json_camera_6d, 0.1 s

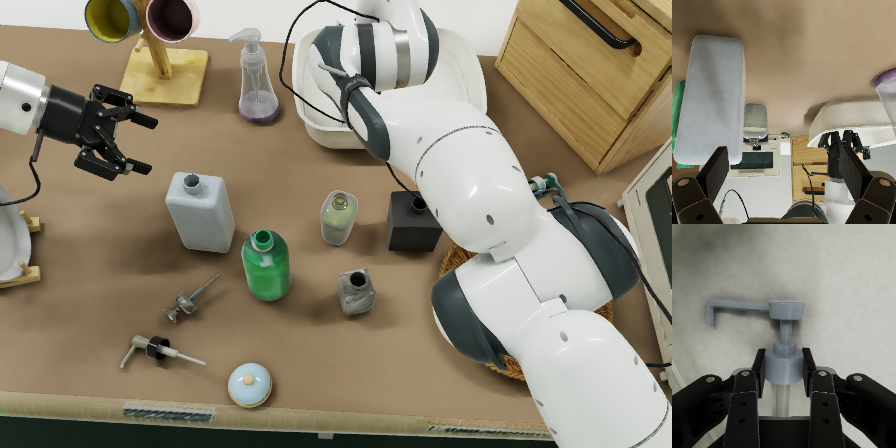R 61 -213 1093, -5 41 91, 26 -87 41, 33. L -287 -121 881, 79 27 55, -5 -87 49, 87. Camera 851, 4 -52 -86
{"right": {"position": [0.061, -0.213, 1.093], "rotation": [-0.965, -0.253, 0.064, 0.257, -0.874, 0.412], "gripper": 0.033}, "left": {"position": [-0.287, -0.121, 0.881], "rotation": [-0.605, 0.415, 0.679, -0.045, -0.870, 0.491], "gripper": 0.087}}

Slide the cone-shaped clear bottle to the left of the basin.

{"right": {"position": [0.061, -0.207, 1.094], "rotation": [-0.964, -0.255, 0.077, 0.263, -0.867, 0.422], "gripper": 0.000}, "left": {"position": [-0.291, -0.071, 0.878], "rotation": [-0.619, 0.327, 0.714, 0.109, -0.864, 0.491], "gripper": 0.087}}
